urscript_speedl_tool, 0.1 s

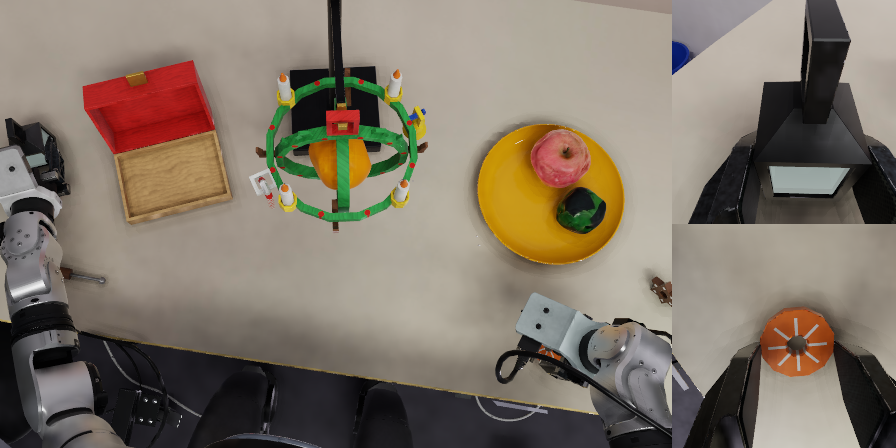R 273 813 39, -16 98 9, 49 0 87, 40. L -402 798 298, -26 35 90, 96 0 27, 42. Camera 828, 0 97 24, 100 0 0

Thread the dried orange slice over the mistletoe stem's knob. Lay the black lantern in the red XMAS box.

speedl(in_tool([0.005, -0.002, 0.001, 0.00, 0.00, 0.00]), a=5) # right
rq_move(255) # right
speedl(in_tool([0.116, -0.006, -0.051, 0.10, -0.12, -0.10]), a=5) # left
rq_move(255) # left
